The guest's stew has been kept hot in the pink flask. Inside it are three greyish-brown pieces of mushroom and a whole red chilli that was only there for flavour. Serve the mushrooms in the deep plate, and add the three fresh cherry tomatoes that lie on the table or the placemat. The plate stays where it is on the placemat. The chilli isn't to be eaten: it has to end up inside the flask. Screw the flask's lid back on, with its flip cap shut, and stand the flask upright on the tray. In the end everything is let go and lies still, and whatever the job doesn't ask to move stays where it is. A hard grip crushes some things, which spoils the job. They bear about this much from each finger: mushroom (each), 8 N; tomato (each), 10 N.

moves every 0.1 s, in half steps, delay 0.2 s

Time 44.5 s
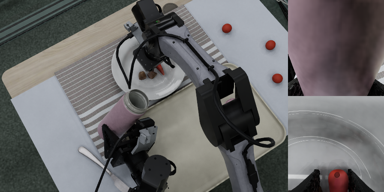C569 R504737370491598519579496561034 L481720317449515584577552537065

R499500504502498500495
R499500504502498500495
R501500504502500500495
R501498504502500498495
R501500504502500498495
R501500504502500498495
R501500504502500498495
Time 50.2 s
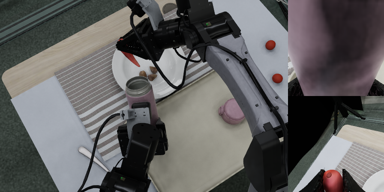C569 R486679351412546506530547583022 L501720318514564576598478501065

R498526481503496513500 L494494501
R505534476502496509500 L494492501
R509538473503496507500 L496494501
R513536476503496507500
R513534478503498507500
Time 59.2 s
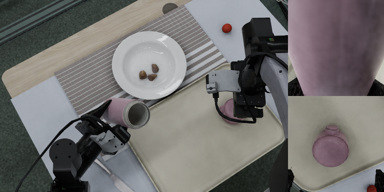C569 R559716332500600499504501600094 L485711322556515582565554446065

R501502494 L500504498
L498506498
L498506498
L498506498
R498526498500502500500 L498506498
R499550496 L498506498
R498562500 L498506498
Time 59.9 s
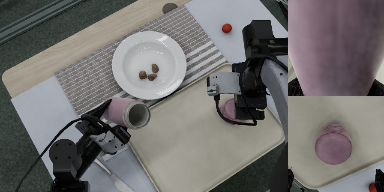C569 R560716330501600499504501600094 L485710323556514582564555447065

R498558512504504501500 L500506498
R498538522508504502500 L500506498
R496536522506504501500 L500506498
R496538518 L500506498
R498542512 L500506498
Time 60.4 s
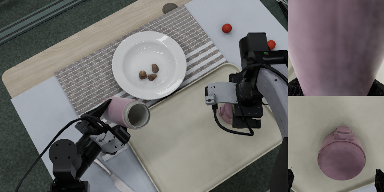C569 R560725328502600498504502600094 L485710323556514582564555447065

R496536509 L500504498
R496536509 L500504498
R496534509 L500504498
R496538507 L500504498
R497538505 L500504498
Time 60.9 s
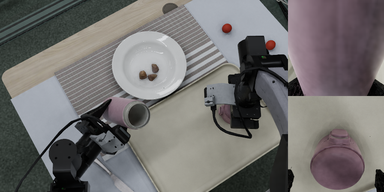C569 R560729329502600501504499600094 L485710323556514582564555447065

R497538505 L500504498
R497534505 L500504498
R497528505 L500504498
R495522505
R495520505
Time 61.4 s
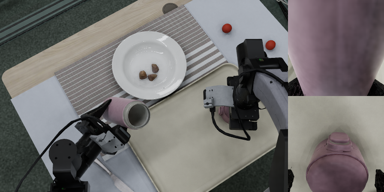C569 R560732329502600501504499600094 L485710322556514582564555447065

R495520503
R495516503
R496508501
R498502502
hold
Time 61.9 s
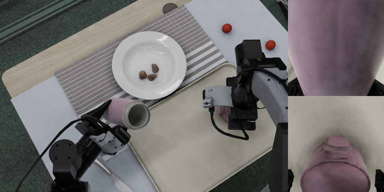C569 R560735329502600499505501600094 L485710322556514582564555446065

hold
hold
R496500499500498502460
R498500500500498502460
R498500500500498502460
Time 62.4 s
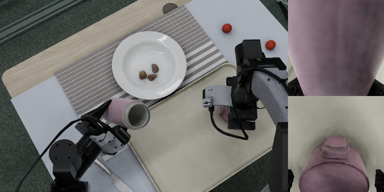C569 R560735330502600499506501600084 L485711322556514582564555446065

R498500498500498500460
R496500497500498500460
R498500498500498500460
R495458495500500502490
R489414494501500504490
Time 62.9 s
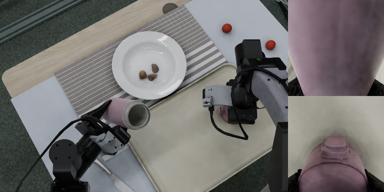C569 R560735330502600500506500600065 L485711322556515582564554446065

R472376486507498507490
R458350485516498511490
R437346471521496517490
R421358455518496522490
R412370450517498526490
R408374449519500528490
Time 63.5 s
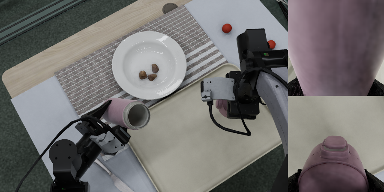C569 R554716328495600506503494600065 L485711322556515582564554446065

R406372450523500529490
R406368452527502530490
R407368455526502532490
R409368457528504532490
R409374457526504532490
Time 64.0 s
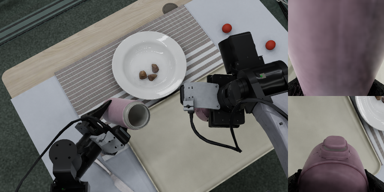C569 R535695320479596518500482598065 L485711322556515582564554446065

R407378457526506532490
R414396460523508527490
R427414469520510522490
R445430481519514518490
R469442500519516516490
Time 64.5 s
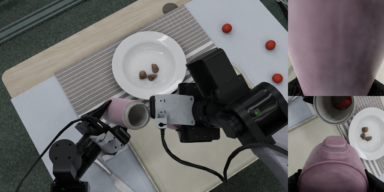C569 R516679309464590525498472596065 L485711322556515582564554446065

R472450507520514514490
R471452512522512515490
R463454511522510515490
R463454513522510515490
R470456518522510515490
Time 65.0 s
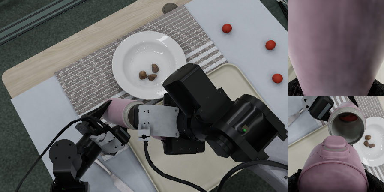C569 R509677304463589526500472596065 L485711322556515582565554446065

R473462523520510514490
R474466527520508514490
R472472529518508514490
R472478527518506512490
R472482525516506511490
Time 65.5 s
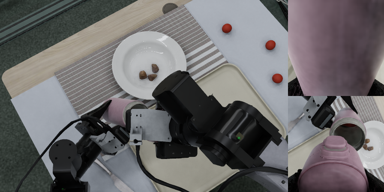C569 R506676303462588528502470595065 L485711322556515582565554446065

R477480524516506511490
R481478523514506509490
R485476522514506509490
R485476522514506509490
R486474520514506511490
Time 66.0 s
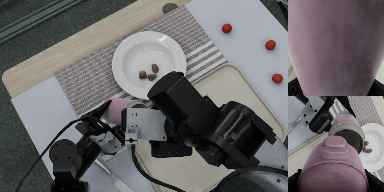C569 R504677304462588529503469595065 L485711322556515582565554446065

R486474520514504511490
R488476518513504509490
R491480513511502508490
R496484507507502506490
R500486502505500505490
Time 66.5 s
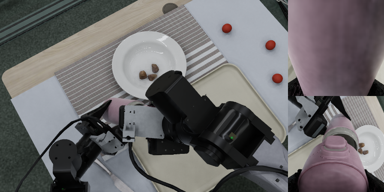C569 R502676305460586533505466594065 L485711322556515582565554446065

R502490498
R503492496
R503494496
hold
hold
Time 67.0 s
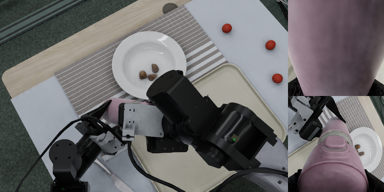C569 R502674306459584535506464593065 L485711322556515582565554446065

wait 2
R495514505
R489528512
R485536515
R484538517
R482530519
R482530519498500498490
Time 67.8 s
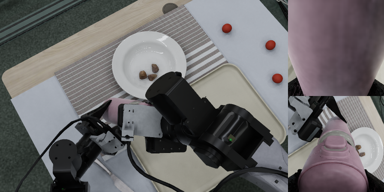C569 R501677307459584535506464593065 L485711322556515582565554446065

R482532519
R482538519
R482542517497500495490
R482540517497500495490
R487530514
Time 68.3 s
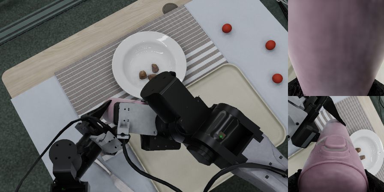C569 R499680309458583536507463593065 L485711322556515582565554446065

R485530513491498492490
R485528513488498489490
R485526511486498487490
R490518508488494498490
R495514503491492506490 L502494500
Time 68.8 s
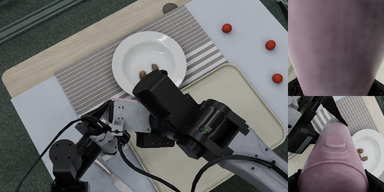C569 R497685311461585534506465593065 L484711322555515582565554446065

R496514499496492511490 L502492500
R496516499503494513490 L502492500
R495514497509498506490 L504490501506504501490
R495512497511502498490 L504490501
R493508503504506489490 L504490501
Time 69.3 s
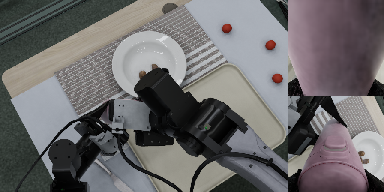C569 R496686312457584534506465594065 L484712322554517582565554446065

R493508505499506484490 L504490501
R494508507494502491490 L504490501
R496512507490496498490 L504494501
R499514506492496500490 L506494501
R497514504492496498490 L506494501
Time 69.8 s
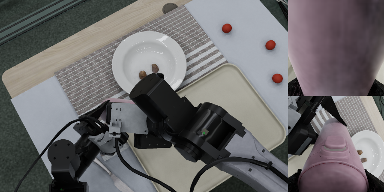C569 R496685311460584537506462592065 L483712322554516582565554447065

R497514504494496499490 L504494501
R497514504494498499490 L504494501
R497514504494498499490 L504494501
R497514504494498499490 L504494501
R497514504495498497490 L504494501
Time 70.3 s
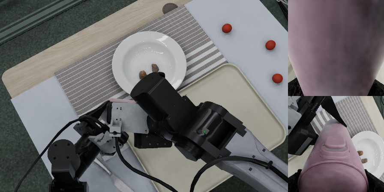C569 R496685311459584536506463593065 L484712322555516582565554446065

R497514504495498497490 L504494501
R498512502 L504492501
R498506502 L504488501
R498504500 L504484501
L504484501
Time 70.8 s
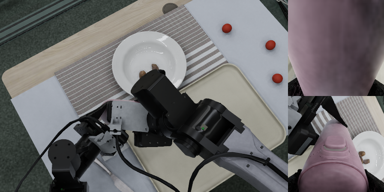C569 R496687312459585534506465594065 L483713322555517582565553446065

L504484501
L506484499
L504484499
L504484499
L504484499
R500502498493512505490 L504484501
R501500496486526509490 L504484499
R501500496479538514490 L504486501
R501500496476546518490 L504486501
R501500496464570527490 L504486501
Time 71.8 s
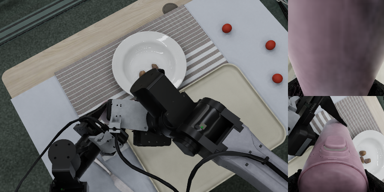C569 R496687312459585533510468594065 L483713322554517582565553446065

R500500498454590536490 L504486501
R500500498447606542490 L502486500
R500498500444614546490 L502486502
R500498500441618547490 L500486502
R500498500441622547490 L500486502
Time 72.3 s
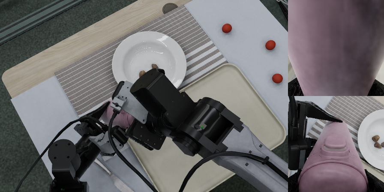C569 R496687311459586532553493585065 L484713322555517582565553445065

R500498502441622547490 L500486502
R502498502441622547490 L500486502
R502494498460592535490 L499486504
R503490495477560524490 L499486504
R506488493491538516490 L499486504
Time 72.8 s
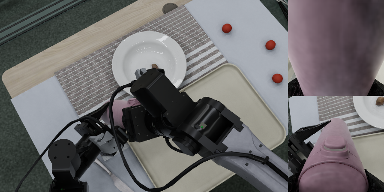C569 R496687311459585531590533529065 L484713322556517581565552445065

R507490495496526509490 L497486504
R507492497498520508490 L497488504
R506496499496520507490 L497494504
R506498499496520507490 L497496504
R504498499496520507490 L497496504
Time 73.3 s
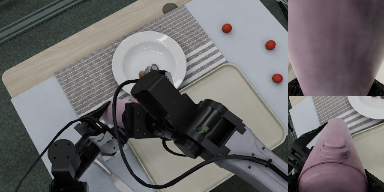C569 R496686311458585533591539516065 L484712322556516581565553445065

R504498499496520507490 L497496504
R504498499496520507490 L497496504
R504500499494520507490 L497498504
R504500501494518507490 L495500503
R502502502494516507490 L493502505
R499502504494516507490 L491502506500494500490
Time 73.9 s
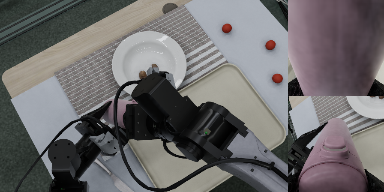C569 R497685310459584534591539515065 L485711322557515581564554444065

R499502504493514507490 L491502506500494500490
R497502505493514507490 L489502506500492500490
R497502505493514507490 L491502506500494500490
R497500504500502502526 L491502504
R498498502505490497526 L491500504
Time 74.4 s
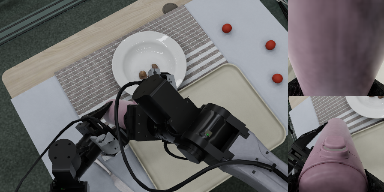C569 R497685310459584535591539514065 L485711322558515580563554444065

R500494500505488495522 L493504505
R505490497507484493500 L491542496482498498490
R517468487507484493500 L492580490468498498490
R529446477507484493500 L492588490464498497490
R543422468507484493500 L494588489464498497490
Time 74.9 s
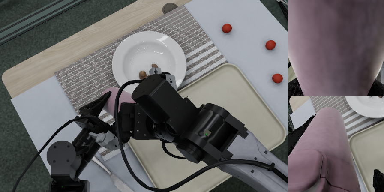C569 R496686310458584535591541511090 L485700324556503583563563455065

R557402462507484493500 L496586489464500497490
R554414464507484493500 L496582489468500498490
R573428472506484491500 L496572491472500496490
R586440479505482487500 L495554493478498498490
R582448480505482487500 L495528495486498497490
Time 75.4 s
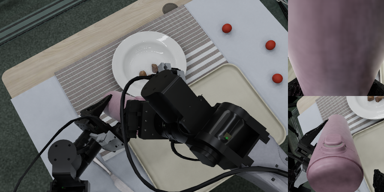C569 R500674308457582536590543511090 L485705323556509582563559450065

R584456486506476489500 L520512484487504491490
R589470492505472487500 L545508468483512484490
R589478496505472487500 L557508461481516482490
R578490496507468487500 L570500455482520480490
R572500496507464487500 L581486451486524479490
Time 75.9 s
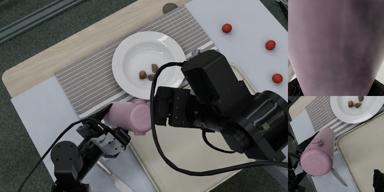C569 R516670312461584537592540505090 L486715320556518581566548443065

R573508501507464487500 L586478448486526477490
R571526500503462484500 L586470446489526475490
R566538499500460482500 L584462446489526473490
R561544500500458482500 L583456445491526474490
R540534494499460484500 L563446460500522480490
